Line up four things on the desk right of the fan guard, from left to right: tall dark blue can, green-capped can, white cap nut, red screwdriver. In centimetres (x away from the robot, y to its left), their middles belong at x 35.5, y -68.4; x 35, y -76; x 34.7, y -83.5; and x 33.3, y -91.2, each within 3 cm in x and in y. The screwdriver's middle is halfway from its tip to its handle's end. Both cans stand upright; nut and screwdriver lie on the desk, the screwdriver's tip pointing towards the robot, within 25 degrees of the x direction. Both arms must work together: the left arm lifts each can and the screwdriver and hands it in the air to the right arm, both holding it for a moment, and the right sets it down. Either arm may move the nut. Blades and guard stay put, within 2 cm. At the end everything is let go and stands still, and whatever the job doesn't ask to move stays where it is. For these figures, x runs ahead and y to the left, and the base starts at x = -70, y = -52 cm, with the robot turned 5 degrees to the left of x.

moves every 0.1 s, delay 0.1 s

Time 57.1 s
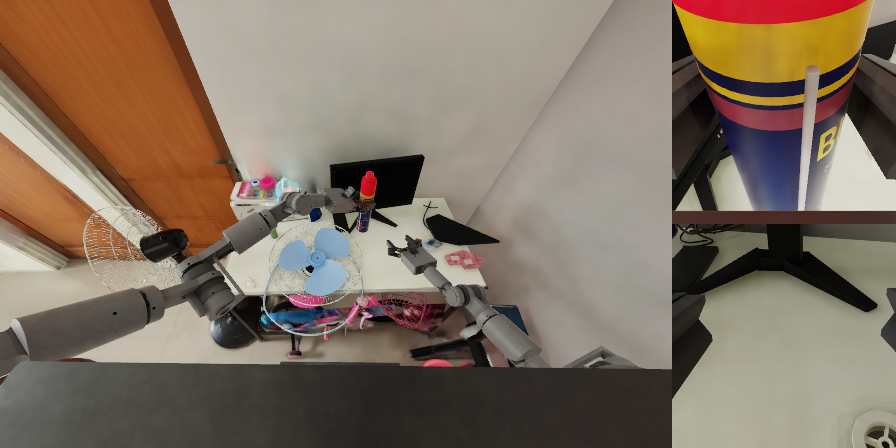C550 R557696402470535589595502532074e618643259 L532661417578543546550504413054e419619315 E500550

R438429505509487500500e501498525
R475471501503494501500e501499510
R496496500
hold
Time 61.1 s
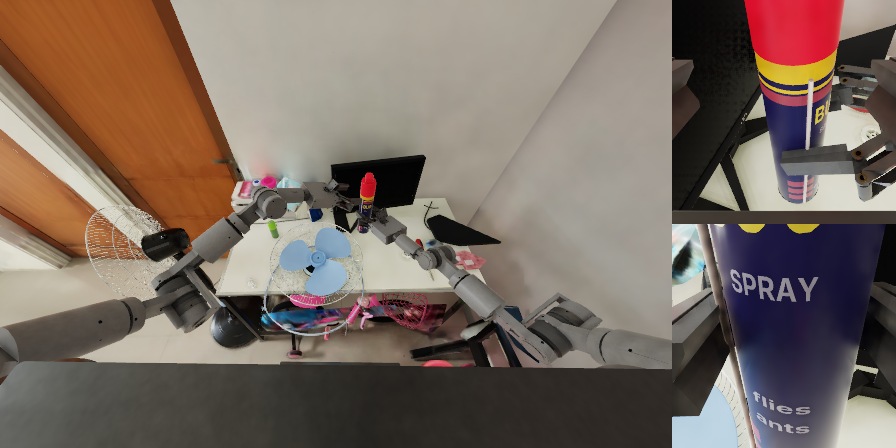C550 R527676418455526586589500546053e610640282 L516647411577542547550505414074e402626311 E500550

hold
R506509499500502500490e499501496
R519532494500505500490e500504489
R532555484500507500490e502505482
R537566472499506500490e503506477
R530558468500504499490e502505478
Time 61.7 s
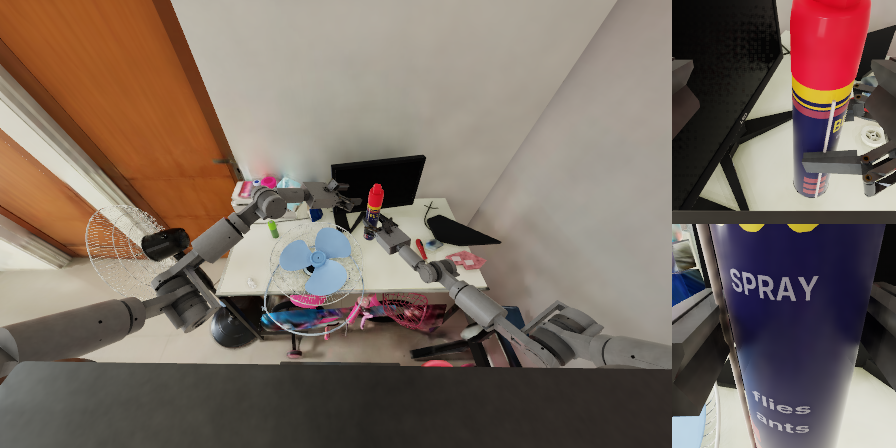C550 R537691414462525589592500539053e610642278 L516647411577542547550505414074e402626311 E500550

R518540474e501503485
R507516489e500501494
R501503498
hold
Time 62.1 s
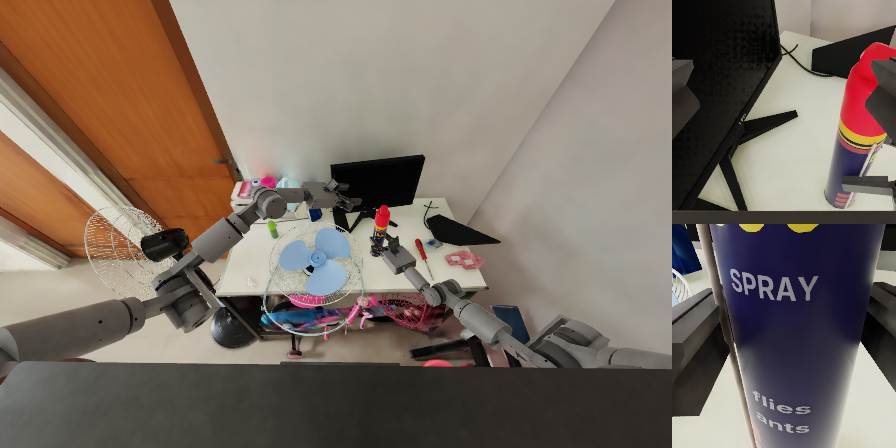C550 R543705405465526590593499537053e611643272 L517647411577542547550505414074e402626311 E500550

hold
hold
R500502499
R500504500
R500504500
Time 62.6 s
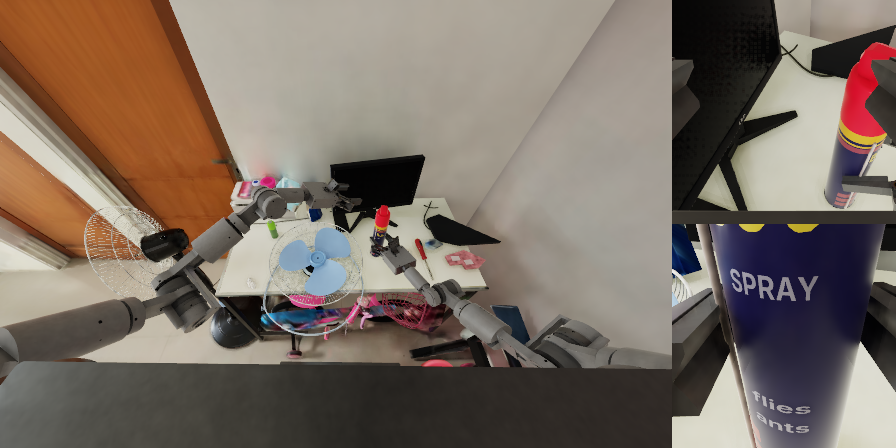C550 R543705405465526590593499537053e610643272 L516647411577542547550505414074e402626311 E500550

R500503500
R500504500
R500504500
R500504500
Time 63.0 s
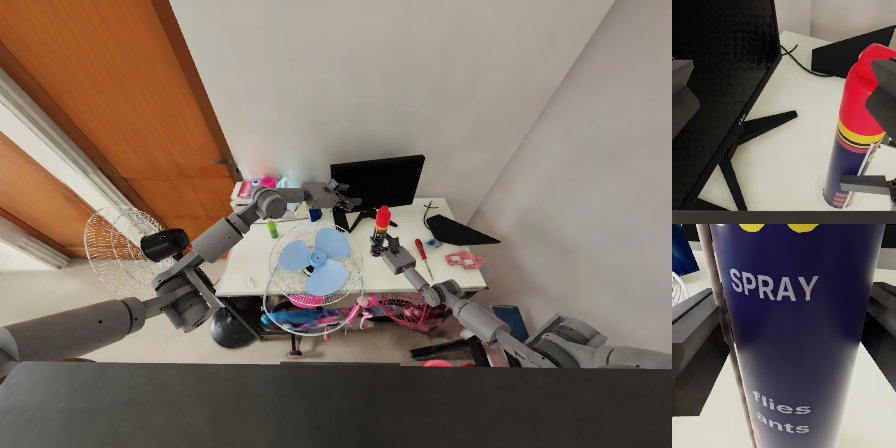C550 R544705406465525590593500536053e610643273 L516647411577542547550505414074e402626311 E500550

R500504500
R500504500
R500503499
R500500500
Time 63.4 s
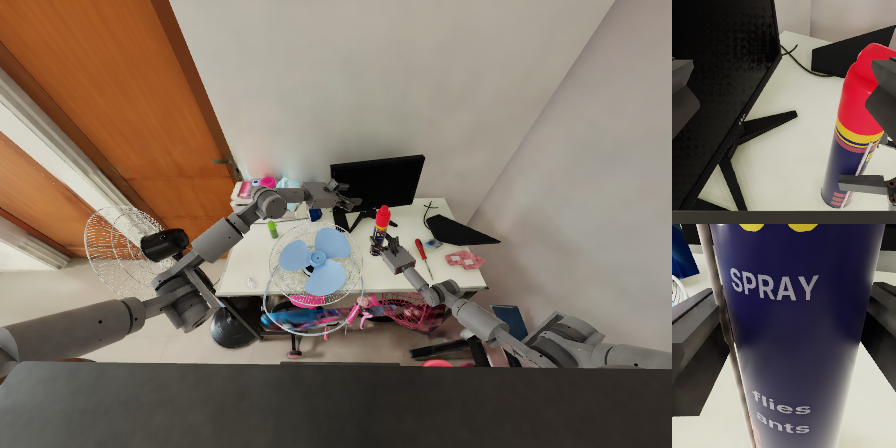C550 R543705406465524590593500536053e609642274 L516647411577542547550505414074e402626311 E500550

hold
hold
R500502499
hold
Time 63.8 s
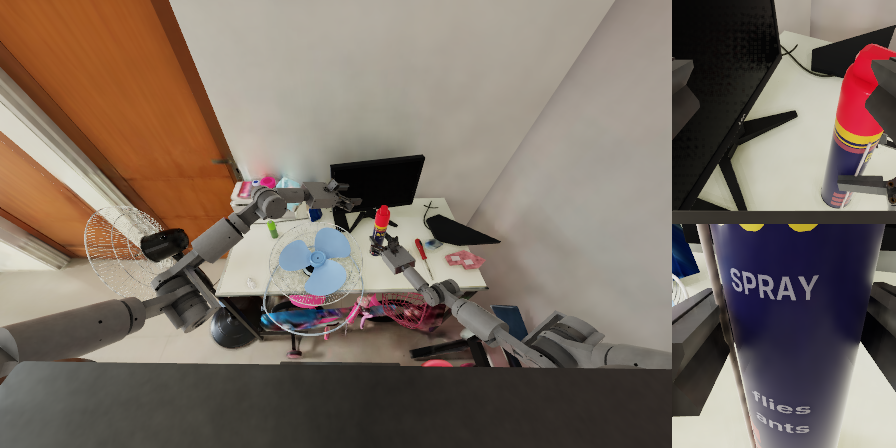C550 R543705407465525590593499536053e609642274 L517647411577542547550505414074e402626311 E500550

R500501500500500500521
R500500500500500500521
R504493491500500500520
R508486482500500500509
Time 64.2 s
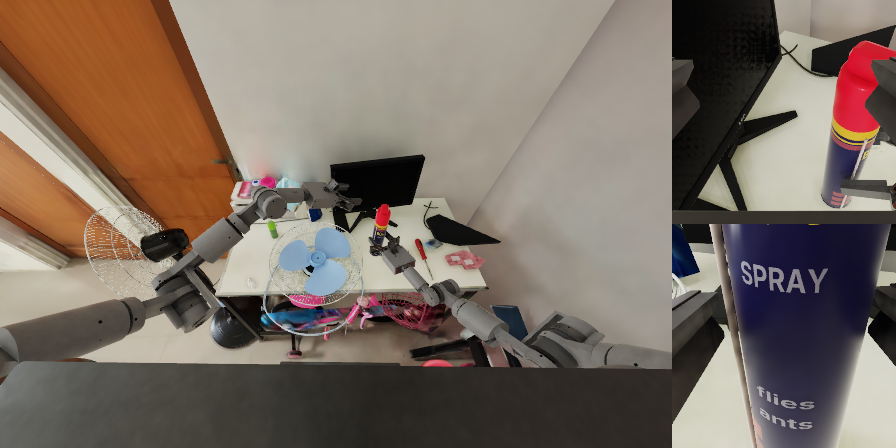C550 R543705406464525590593499537069e610643272 L516647411577542547551505414074e402626311 E500550

R513478468
R518471460
R512484473
R505498492
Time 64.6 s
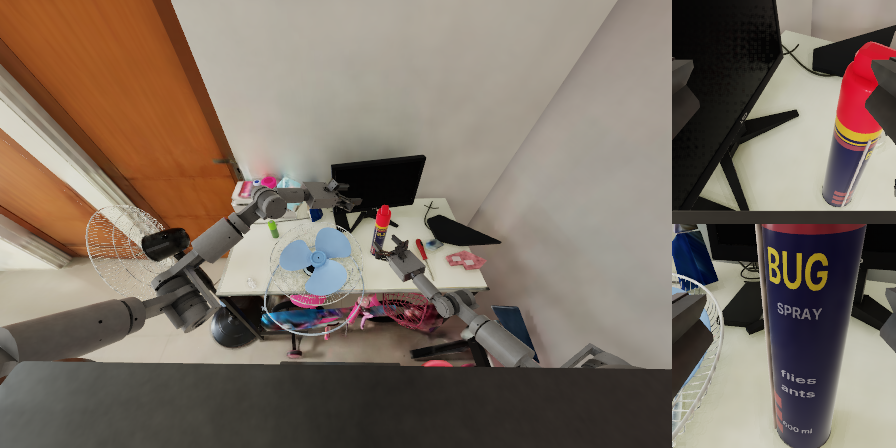C550 R547695393464525590593499537073e617644257 L517647411577542547550505414074e402626311 E500550

hold
hold
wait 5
L473521509497495502500e490505496
L405571527489483508500e462511488
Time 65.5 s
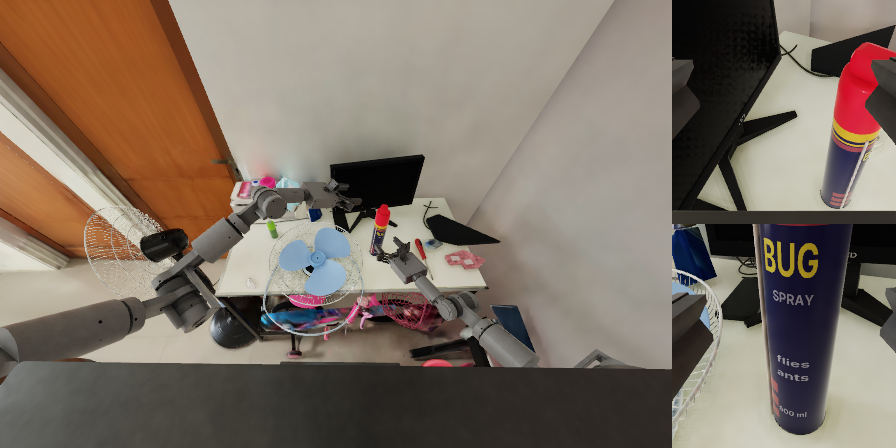C550 R548696392464525590593499537073e618644254 L515648411577543548551504414074e400627310 E500550

L420560522490486507500e468508491
L376581520488481510500e452508485
L407557513491486507500e464506488
L358578507488480512500e448504481
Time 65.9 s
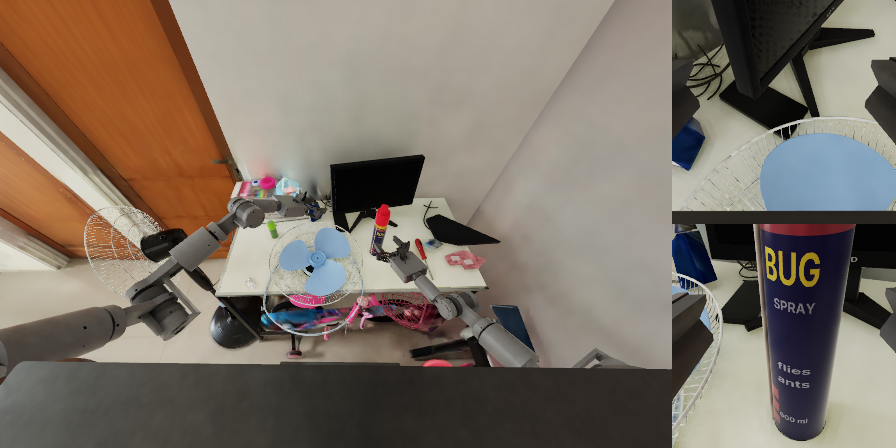C550 R547695392464525590593499537073e618644255 L474676421558559556571498429074e386630306 E500550

L403549503492485507500e464502487
L377555495491483510500e457500483
L391543493492485508500e462498485
L434526494495492506500e478498491
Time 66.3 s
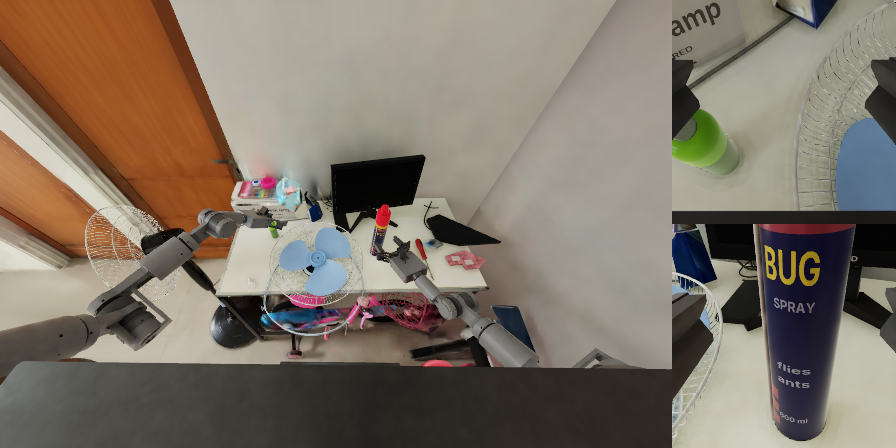C550 R548695392464525590593499537073e618644255 L426699422535573559586500449074e370631300 E500550

L489504498
hold
hold
hold
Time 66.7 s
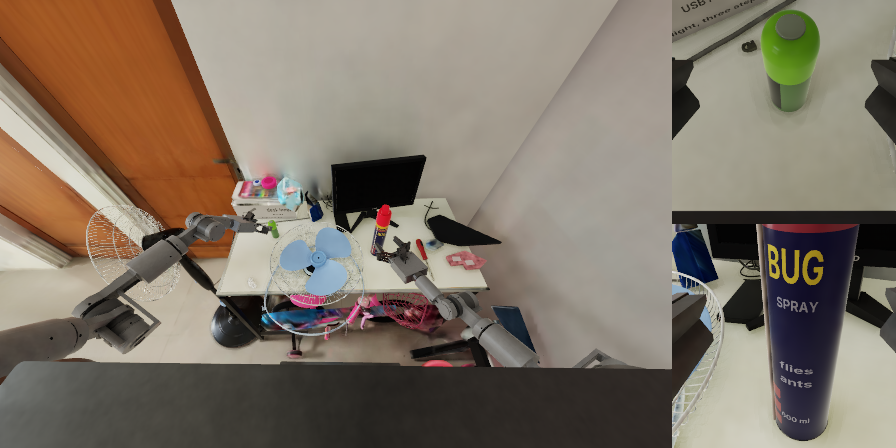C550 R548695392464525590593499537073e618644255 L416703421530576558588501453074e365630299 E500550

hold
L502504504e503500502
L507513511e512499510
L512522518e520497518
L514524522e525494523
L513520520e523493522
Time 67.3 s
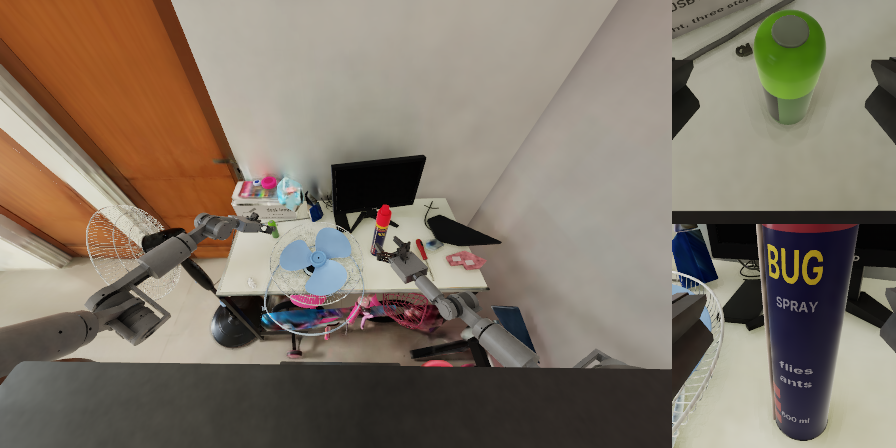C550 R548695392464525590593499537073e618644254 L418710426530576558588501453074e370629303 E500550

L510512513e516495514
L505504506e507498506
L501500502
hold
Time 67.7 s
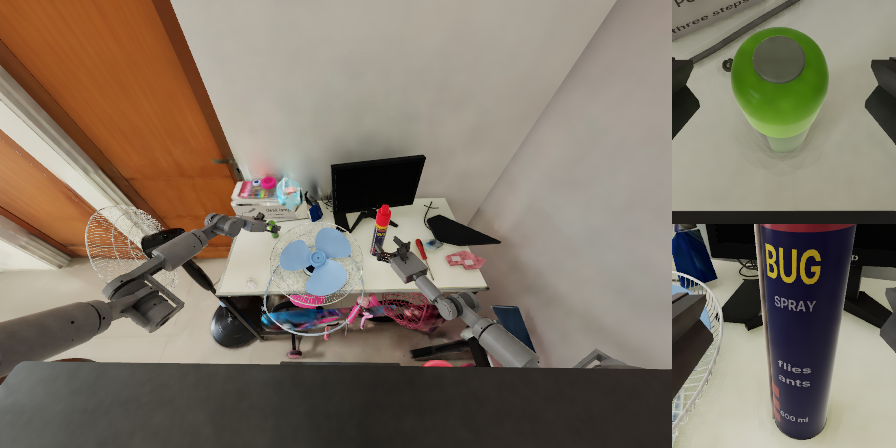C550 R548695392464525590593499537073e618644254 L422714430530576558588501453074e376627309 E500550

hold
hold
L501501500501500500460
L501501500500500500460
L500500501500500500460
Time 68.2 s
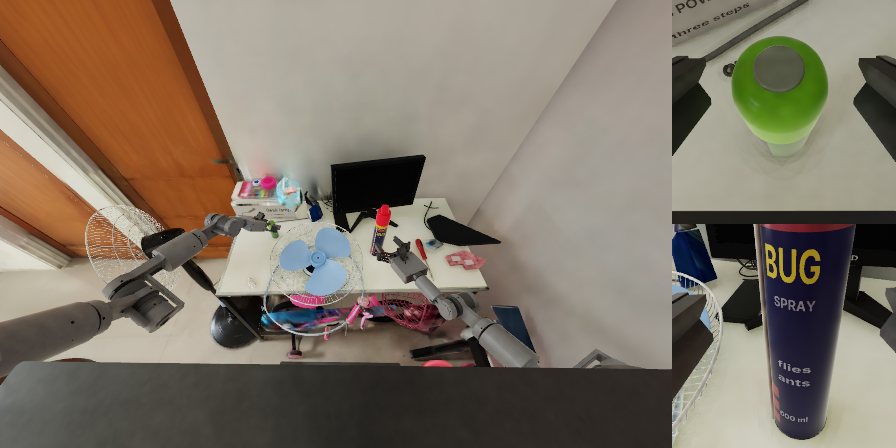C550 R548695392464525590593499537073e618644255 L422714431530575559588501453055e376627309 E500550

L500500500500500500460
L500500500500500500466
L500501500500500500466
L501501500500500500466
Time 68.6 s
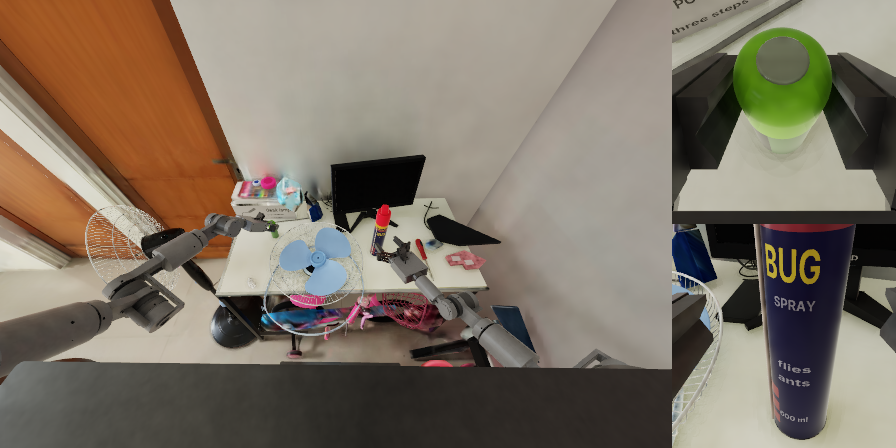C550 R548695392464525590593499537073e618644255 L422715430530575558588501453035e376627309 E500550

L500493500
L500486500
L507480503500499500490
L513476505500498500490
L520469506500497500490
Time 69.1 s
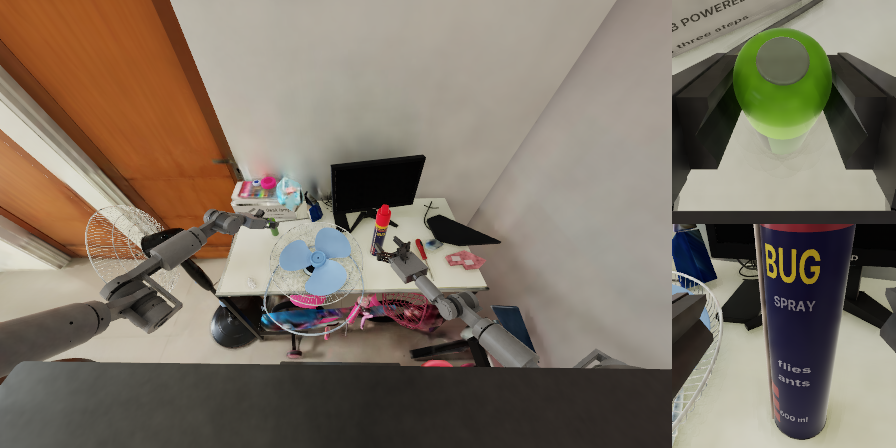C550 R548695392464525590593499537073e618644255 L423709431530576558589501454035e376627308 E500550

L525462509501497500490
L527459510501497500490
L526460509500497500490
L526460509500497500490
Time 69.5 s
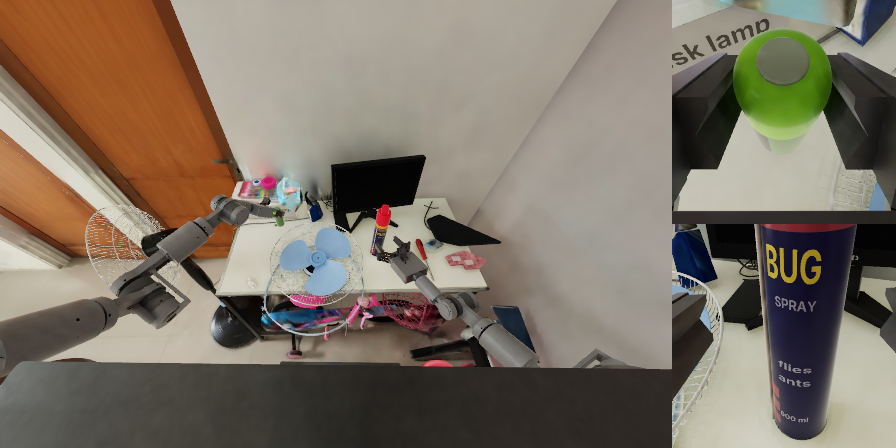C550 R548695392464525590593499537073e618644254 L433693434527575560591500459035e381626311 E500550

L526459510500497500490
L516476506
L506492503
hold
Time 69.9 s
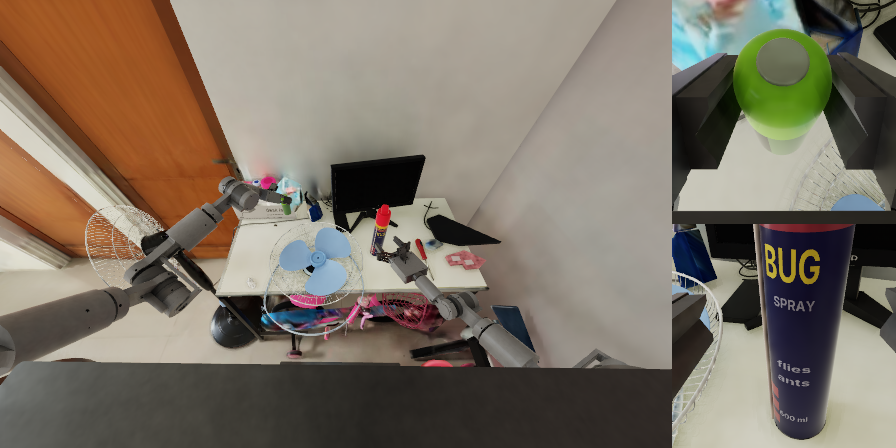C550 R548695392464525590593499537073e618644254 L442679437526575561592500461035e387623316 E500550

hold
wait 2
R502502489e504500492
R505506464498498499500e514498471
R508509436495496498500e525493450
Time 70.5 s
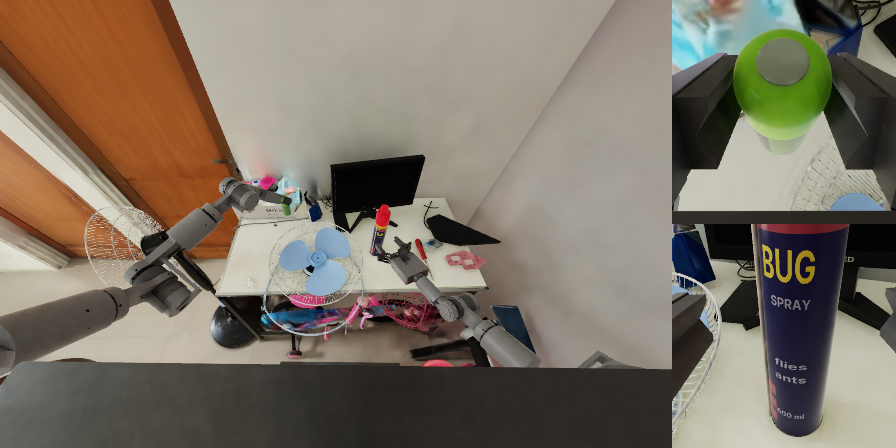C550 R548695389464525590593499537073e620643251 L442680437525575561592500462035e387623316 E500550

R509506421494495497500e529487439
R508502425494495499500e527483443
R505500449496497499500e518487462
R503501478499498498500e507494483
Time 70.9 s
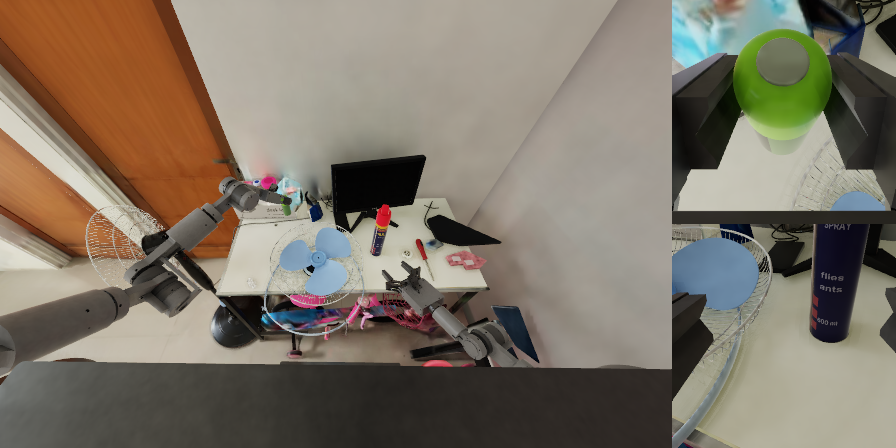C550 R551697360459533585590500544073e629639230 L442680437525575561592500462035e387623316 E500550

R501500495
hold
hold
hold
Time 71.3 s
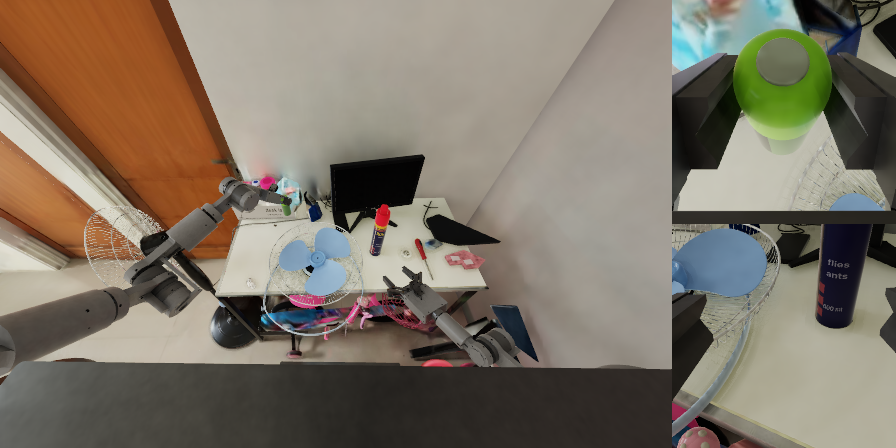C550 R550696356458534584589500545073e631637227 L442680437525575561592500462035e388623316 E500550

hold
L528507490500505500490e510502499
L598521460498519500490e534503497
L673529419496535500490e563501494
L619518440497524499490e545499495
L629508422499526498490e551496491
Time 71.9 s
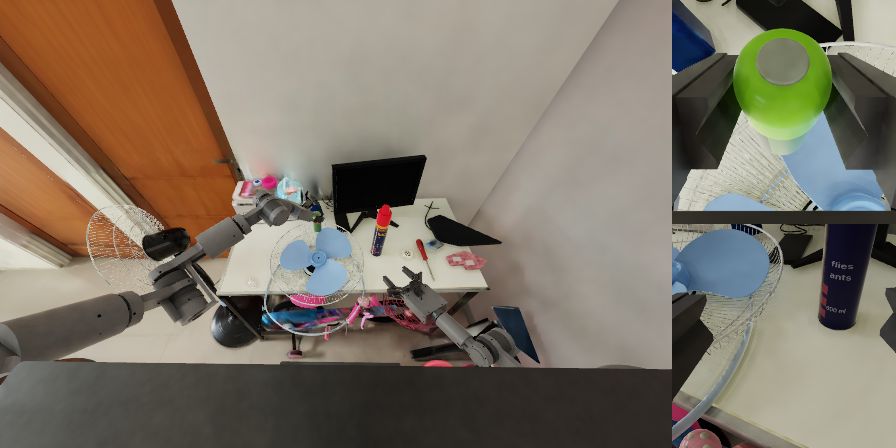C550 R551696356458533584590500544073e631637227 L485688417542577548576499435035e402624314 E500550

L589507442500519500490e536497493
L615501413501525498490e548494487
L624498396503531499490e555490483
L583496427501519498490e538493487
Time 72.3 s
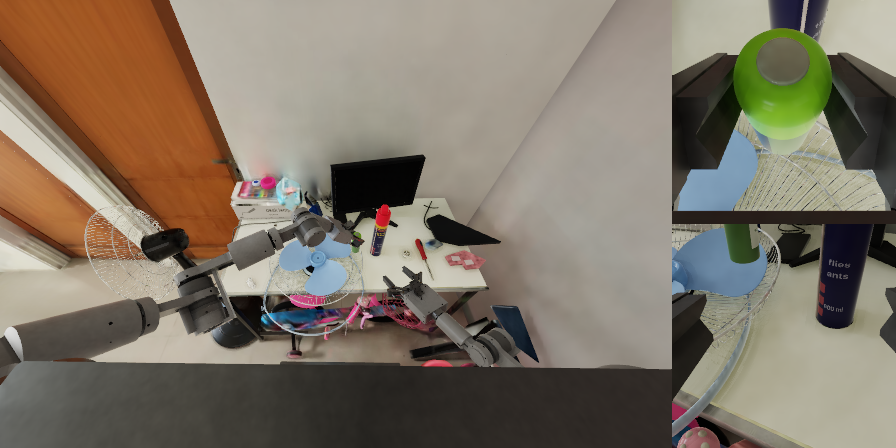C550 R550697356458534584589500545073e631637227 L530691384556576531549499413035e419622310 E500550

L538494465501509499490e519495494
L516500482501505500490e509498497
L507500492
hold
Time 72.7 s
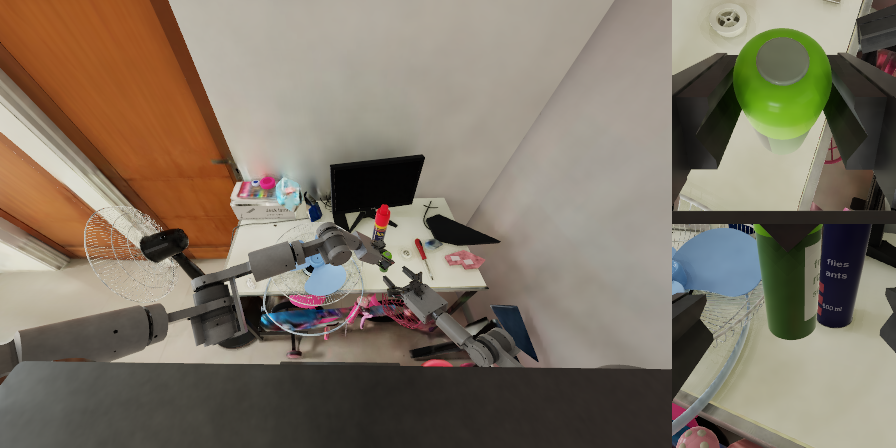C550 R551697356458534584589500545073e631637227 L548689367562575523535500406035e429620306 E500550

hold
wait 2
R493505514e491506512
R479511540e478515537
R475509546e475515543
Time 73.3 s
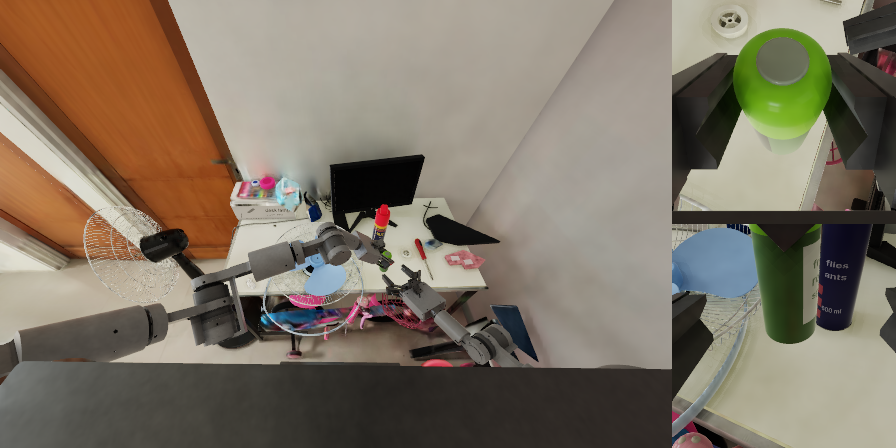C550 R549698361458534584589500545073e629638230 L548689367562575523535500406035e429620306 E500550

R485501526e486507523
R496500507
hold
hold
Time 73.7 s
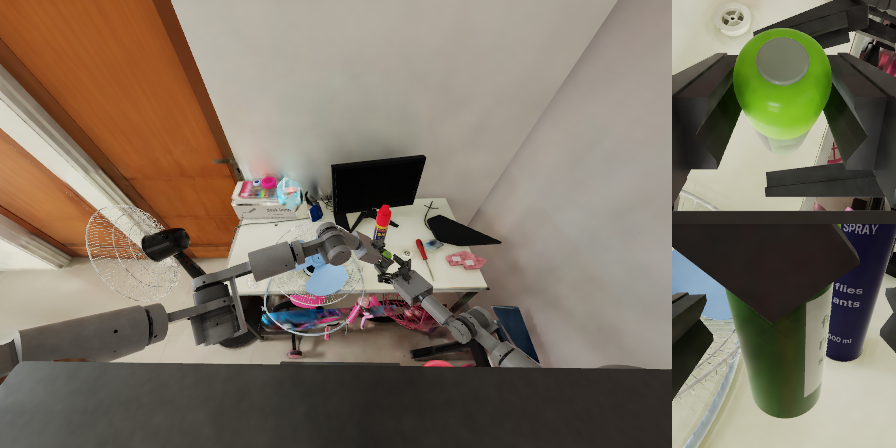C550 R545699371458533585590499545073e624642240 L547689367562575523535500406035e429620306 E500550

hold
hold
R499500499500500499460
R497500498500500499460
R496501498500500500460
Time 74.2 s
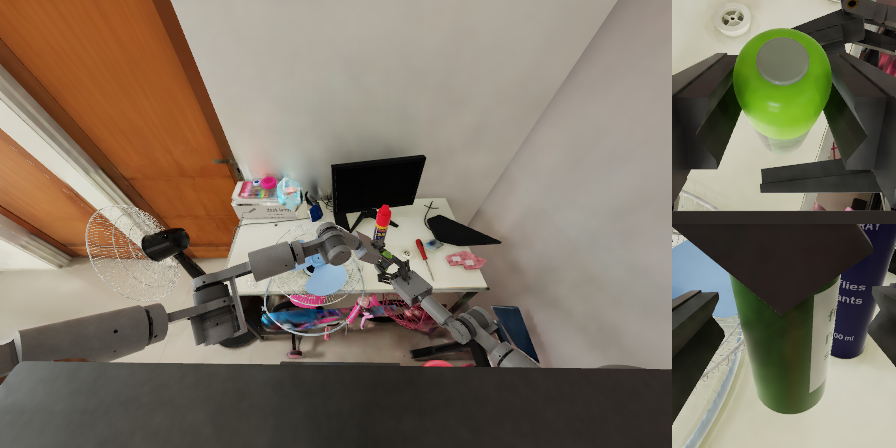C550 R544700371458534584589499545055e623642240 L547689367562575523535500406035e429620306 E500550

R498500499500500500460
R499499499500500500466
R500500499500500500466
R500500500500500500466
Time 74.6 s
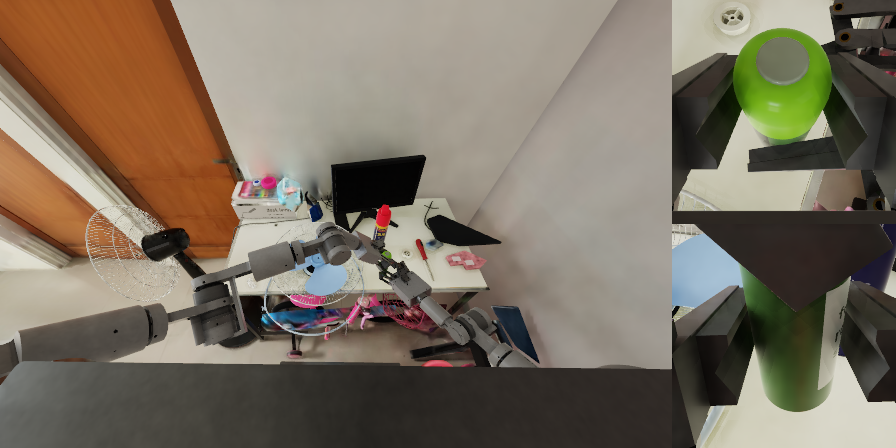C550 R543700370458534584590500544035e623642239 L547689367562575523535500406035e429620306 E500550

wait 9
L500500500500500500540
L500499500500500500540
L494492497500500500537
L488486495500500500519e478501514
L479476493e467501518
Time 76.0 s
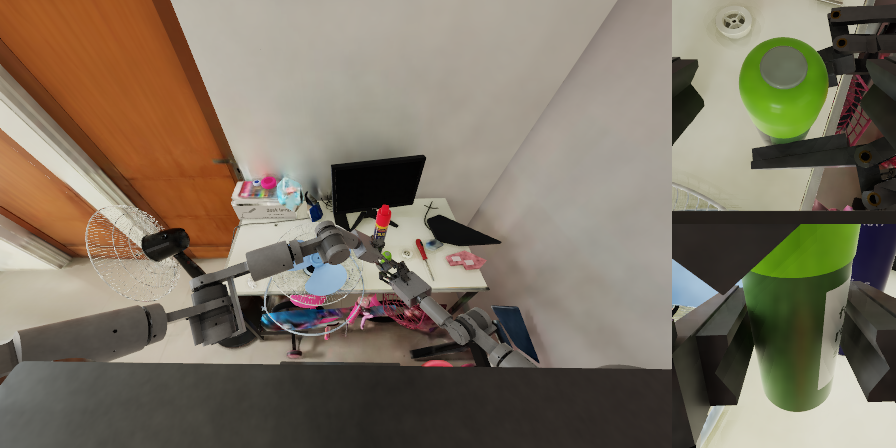C550 R543700370458534584590500544035e623642239 L546686367562575523535500407072e426621307 E500550

L470470491
L462468490
L456470490
L453470491e456501511
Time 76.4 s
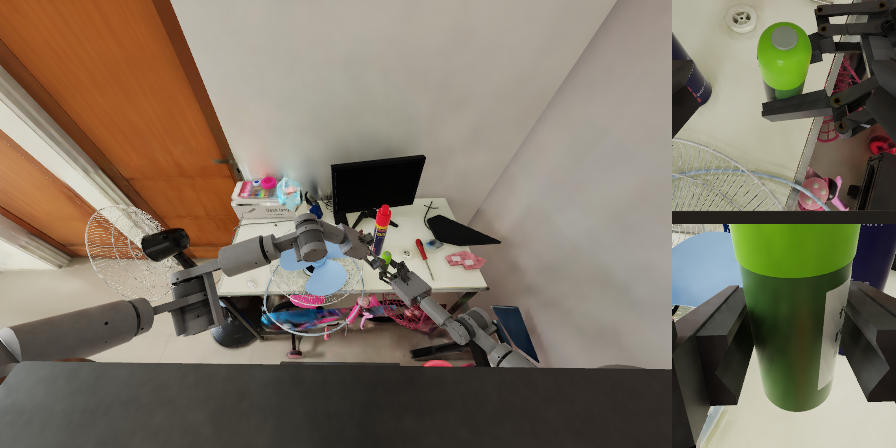C550 R543700370458534584590500544035e623642239 L533673363562575523535500406074e412623312 E500550

L454470491e457498512
L472484495
L492497499
hold
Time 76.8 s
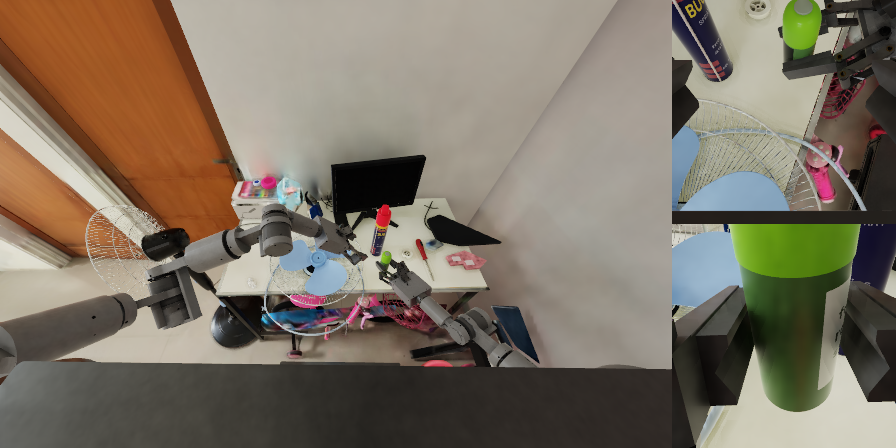C550 R543700370458534584590500544035e623642240 L519663361562575524536500407074e398623315 E500550

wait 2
R503504505500501500490e497501503
R511512519500503499490e493503512
R519521534500505499490e488505524
R525526546501507499490e484505534
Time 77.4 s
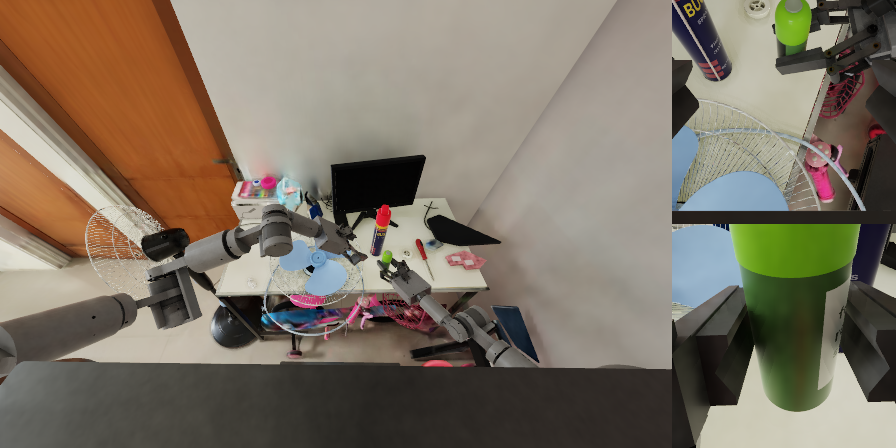C550 R547704375461535585591499542035e621643243 L519664361562575524536500407074e398623315 E500550

R527529551501508499490e480504540
R526528550499509501490e479502543
R521524544499508501490e479499542
R515520536499506501490e481498537
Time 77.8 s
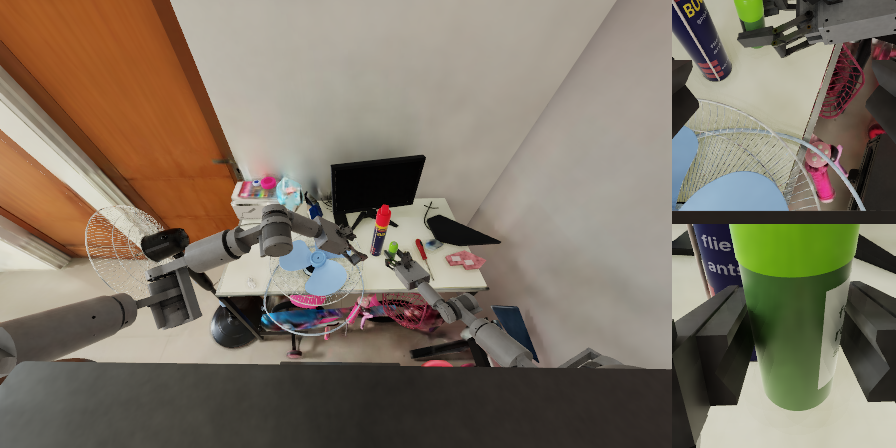C550 R558716394472535589595498531035e614644259 L519664361562575524536500407074e398623315 E500550

R509514526499504502490e485497529
R504507515e491498518
R500503506e496499507
hold
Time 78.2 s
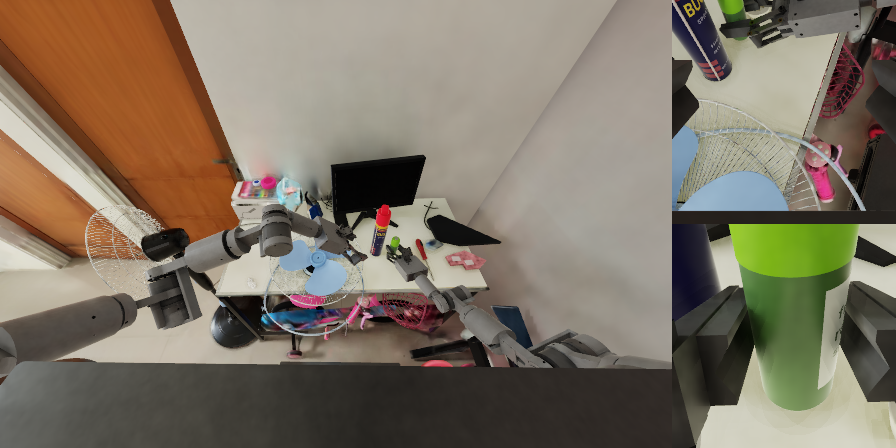C550 R562721403476536590597500526035e609643269 L519664361562575524536500407074e398623315 E500550

hold
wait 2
R500502500
R500503500
R500503500
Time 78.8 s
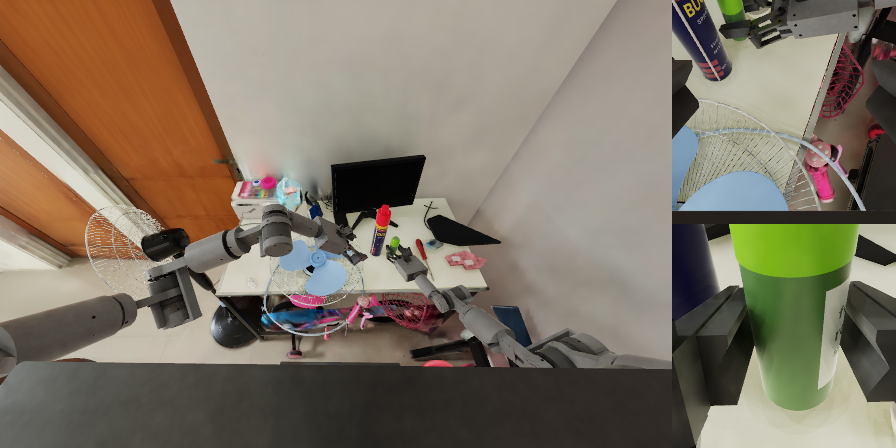C550 R562722403476536590597500526035e608643270 L519664361562575524536500407074e398623315 E500550

R500504500
R500504500
R500503500
R500503500
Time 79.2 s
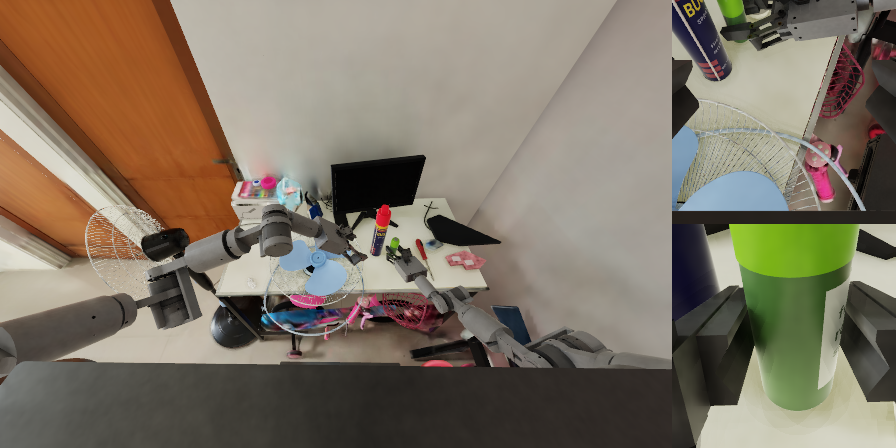C550 R562723403476536590597500526035e607643271 L519664361562575524536500407074e398623315 E500550

R500503500
R500503500
R500502500
R500502500
